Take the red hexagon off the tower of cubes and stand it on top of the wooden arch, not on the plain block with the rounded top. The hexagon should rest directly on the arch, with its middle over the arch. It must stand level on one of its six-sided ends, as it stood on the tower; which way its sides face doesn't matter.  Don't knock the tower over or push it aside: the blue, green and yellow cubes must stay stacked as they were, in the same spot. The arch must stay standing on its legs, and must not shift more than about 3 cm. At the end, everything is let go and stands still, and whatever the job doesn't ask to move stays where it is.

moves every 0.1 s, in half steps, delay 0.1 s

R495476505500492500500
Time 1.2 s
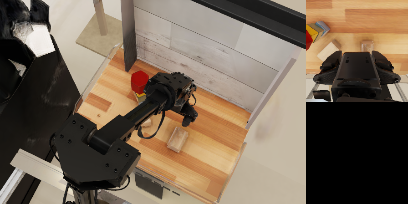C568 R513705326498600503412497547056

R490452508498482498500
R474434528499472496500
R460424547501464494500
R451442554501464494500
R452464550501472496500
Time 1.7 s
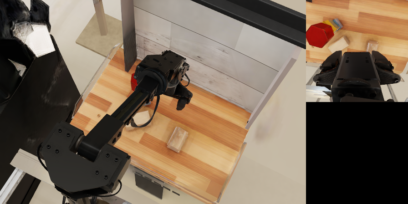C568 R508694332498600502405497530056

R458478541499476496500
R473486523499484496500
R478502518498488498500
R478510518498490498500
R478512520498490498500
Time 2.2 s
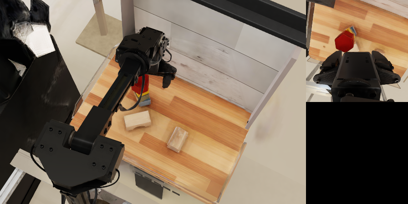C568 R500689340499600502401499516056

R481508517498492498500
R485506513498494498500
R488504512498494498500
R490504512
R490506512501496496500
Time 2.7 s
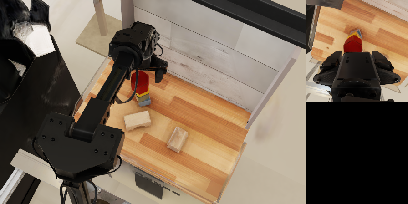C568 R496691344499600501400499510056

R488506510501496496500
R490504508
R497500507
R499498504
hold
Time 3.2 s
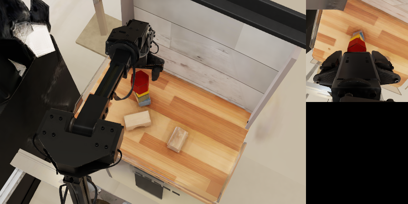C568 R495692345499600500400499508056

hold
hold
hold
hold
hold
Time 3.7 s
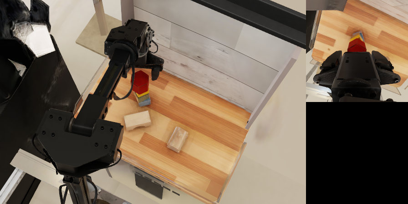C568 R495692346500600500400500508056

hold
R497518495498498502500
R496532491
R496530491
R495528493
R496526497497498504500
R497526495
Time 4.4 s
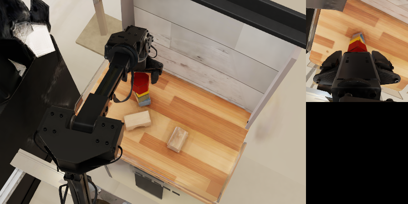C568 R495697345500600501400500508056

R498520498
R499518496
R499518496
R499520496
R498514498
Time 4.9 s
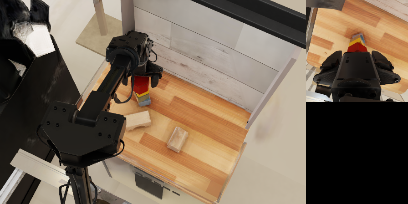C568 R495701345500600501400500508056

R498510498
R498508498
R498506498500500502460
R498504498500500502460
R497504495498498502460
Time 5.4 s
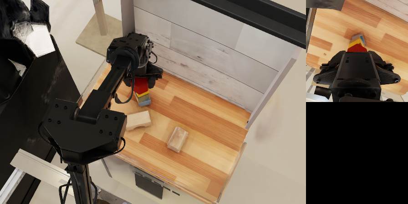C568 R495703345500600501400500508038

R498504498498498502462
R498504498500500502462
R499504496500500502462
R498502498
hold
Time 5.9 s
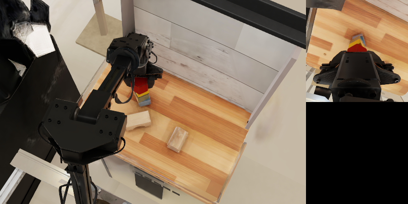C568 R495703345500600501400500507038

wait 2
R502488502502500498490
R500474508506500499490
R499458496506500499490
R500446480
R496458455
R495478438500500498490
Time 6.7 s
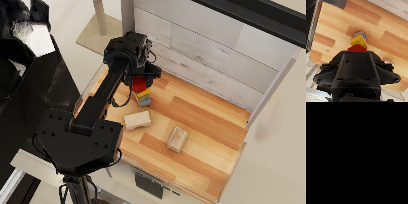C568 R493697341500600502400499507038

R497490440
R499516461
R503544472502502498490
R505546474
R506542489
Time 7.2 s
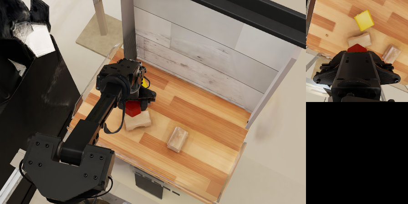C568 R491702330500600502400499506038

R506542501498502500490
R507538505
R507530505
R506524503
R506518503
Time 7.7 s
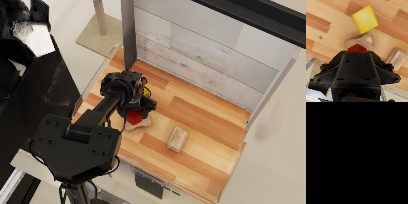C568 R491712330499600501400499506038

R505510505
R505508505
R505510505
R506512503
R506514503
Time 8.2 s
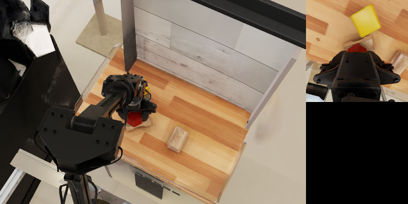C568 R491715330499600500400499507038

R506508503
R506502503
R505498505
R505498505
R506498503
R506498503
R505498505
R504498503
R502498500
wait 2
R499500506
R498504510
R499502506498500500518
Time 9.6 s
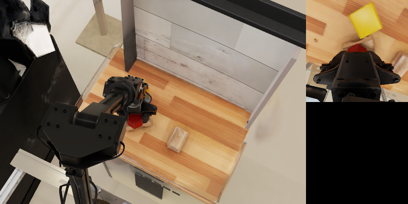C568 R492718330499600500400499507038

R499500504498500500518
R498500502498500500515
R498496502
R496474499
R496454499
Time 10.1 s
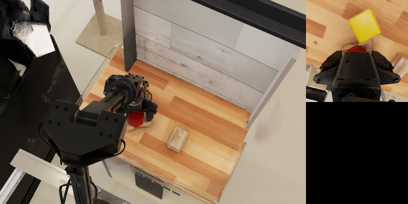C568 R492717331499600500400499507055

R498420502
R499398504
R499432506
R499476504
R498494498
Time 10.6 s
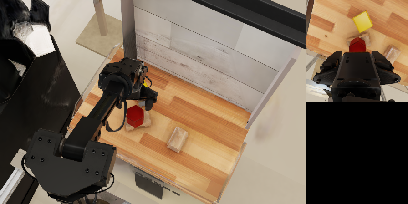C568 R491702331499600501400499506055

R498498498
hold
hold
hold
hold
hold
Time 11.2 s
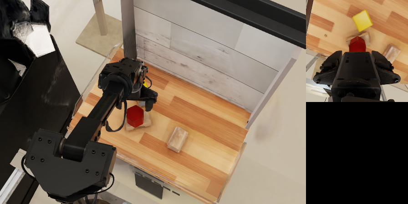C568 R491701331499600500400499507055

hold
hold
hold
hold
hold
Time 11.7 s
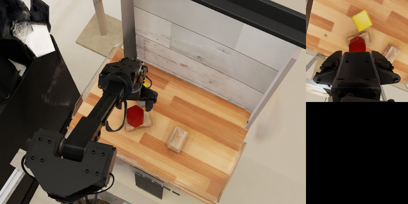C568 R492701331499600500400499507055

hold
hold
hold
hold
hold
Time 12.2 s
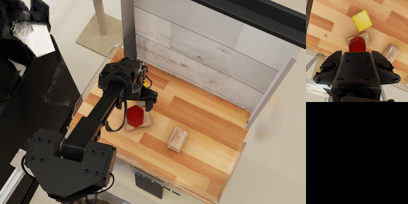C568 R492701331499600500400499507055

done
